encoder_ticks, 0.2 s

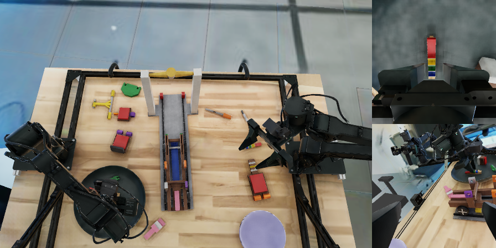R joints -18 33 23 -7 -50 7, -59 -208 238, -55 81 -20, 80 45 -39, 79. L joints -37 107 65 -57 -11 -128, -174 233 33, 24 -1 -97, 10 99 2, 28. Camera -307 -1 1037, 40 -1 -92, 1 -100 2
1843,2429,2312,1966,1473,2128,79,1630,3269,2792,1400,1921,592,28

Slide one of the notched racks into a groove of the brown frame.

1843,2429,2312,1966,1473,2128,79,1632,3274,2784,1410,1922,596,24
